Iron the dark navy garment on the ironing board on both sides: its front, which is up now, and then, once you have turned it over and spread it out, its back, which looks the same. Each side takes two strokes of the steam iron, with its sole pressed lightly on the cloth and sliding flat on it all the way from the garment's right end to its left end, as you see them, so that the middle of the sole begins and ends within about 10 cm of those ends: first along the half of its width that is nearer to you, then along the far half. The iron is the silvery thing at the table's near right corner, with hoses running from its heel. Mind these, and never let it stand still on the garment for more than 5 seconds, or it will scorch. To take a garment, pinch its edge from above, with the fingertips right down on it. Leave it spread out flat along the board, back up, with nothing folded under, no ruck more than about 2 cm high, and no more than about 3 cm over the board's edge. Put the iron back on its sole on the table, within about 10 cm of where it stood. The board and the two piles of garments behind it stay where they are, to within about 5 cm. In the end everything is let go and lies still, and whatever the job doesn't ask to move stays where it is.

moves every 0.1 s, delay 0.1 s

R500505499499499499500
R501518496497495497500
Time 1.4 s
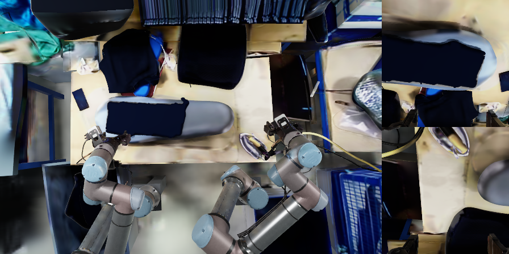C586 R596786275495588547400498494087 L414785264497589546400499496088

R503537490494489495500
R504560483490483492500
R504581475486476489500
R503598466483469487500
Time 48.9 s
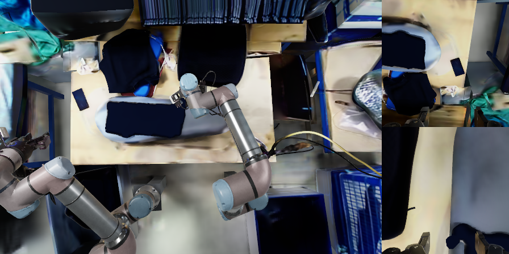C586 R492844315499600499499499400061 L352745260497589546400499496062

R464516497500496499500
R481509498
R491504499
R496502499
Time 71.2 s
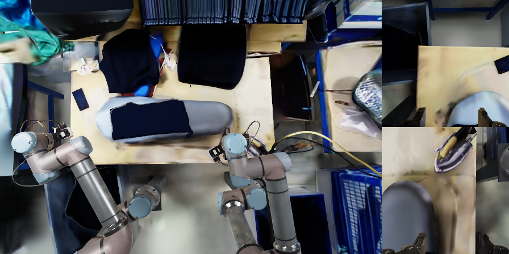C586 R539803251499600501500501400069 L351802252500600500498500600070

R576555517499526500500
R592568513499532500500
R603577506500537500500
R582562501500529500500
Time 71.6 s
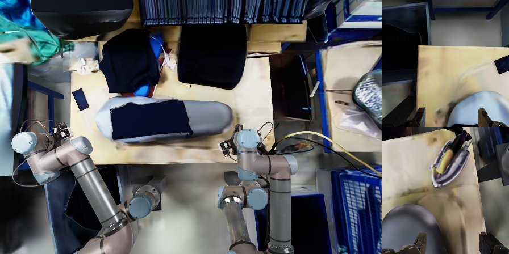C586 R555815255499600501481500402069 L351802252500600500498500600070

R583565493500531500500
R580567484499531500500
R580571477499532500500
R574570473499532500500
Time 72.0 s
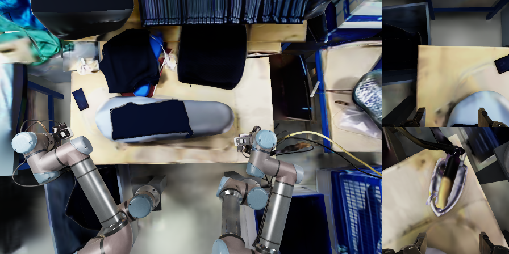C586 R576831254500600501455500411069 L352802252500600500498500600070

R562562472499528500500
R546547476500522500500
R529531483500514500500
R517518489500508500500
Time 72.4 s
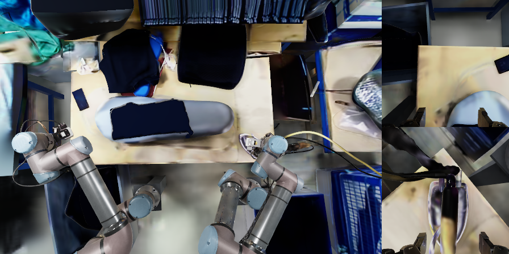C586 R592846248500600500436500424069 L352802252500600500498500600070

R509510494500504500500
R504505497
R502503498
R501502499
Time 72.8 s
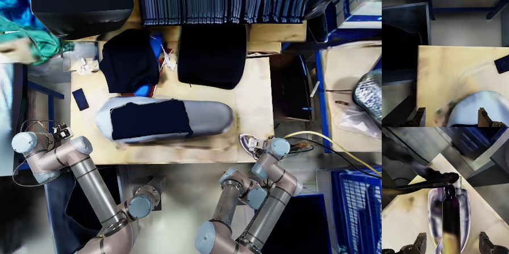C586 R595849246500600500432500427069 L352802252500600500498500600070

hold
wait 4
R499504500
R499509500500498500500
R499513500
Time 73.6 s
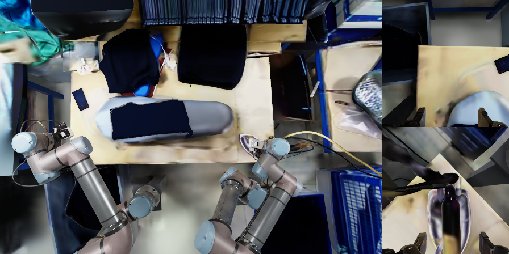C586 R595849246500600500432500427069 L352802252500600500498500600070

R498515500
R498516501500497500500
R498515501
R499512501
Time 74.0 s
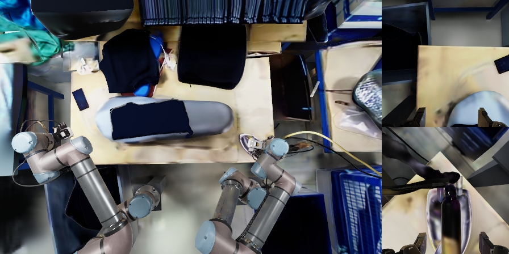C586 R595853246500600500433500426069 L352802252500600500498500600070

R499511500500498500487
R500510500500499500487
R500510500500499500487
R500509500
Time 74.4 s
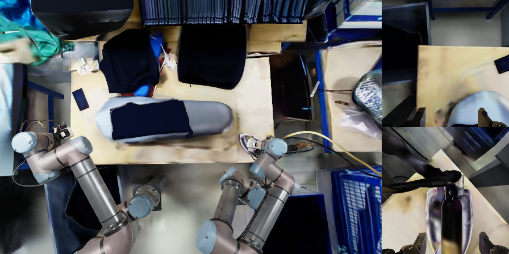C586 R594855246500600501434500425067 L352802252500600500498500600070

R500509500500500500492
R500508500
R500507500
R500506500
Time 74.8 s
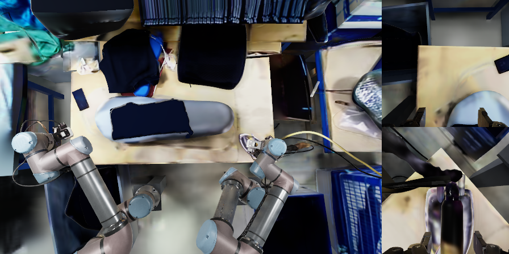C586 R594857246500600501434500425056 L352802252500600500498500600070

R500506500
R500505500
R500505500
R500505500
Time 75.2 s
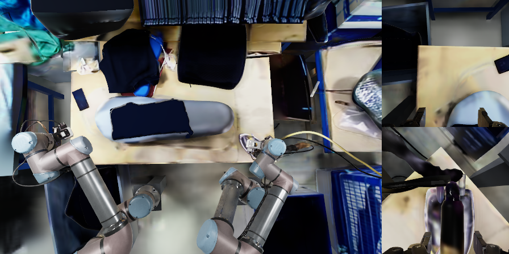C586 R594859246500600501434500425056 L352802252500600500498500600070

R500505500
R500505500
R500504500
R500504500
